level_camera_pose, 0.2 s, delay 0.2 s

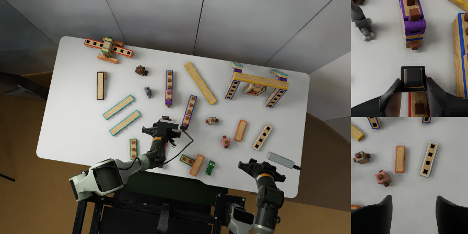R 308 1056 -50, 12 90 42, 95 2 -31, 45. L -48 1239 117, 11 73 68, 99 -1 -14, 31. Camera 1295, 0 99 11, 100 0 0
R577764238512590542595502469045 L488810279511573568599499486031

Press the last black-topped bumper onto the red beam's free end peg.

R577764238512590542595502469047 L490810278512571570599500484000
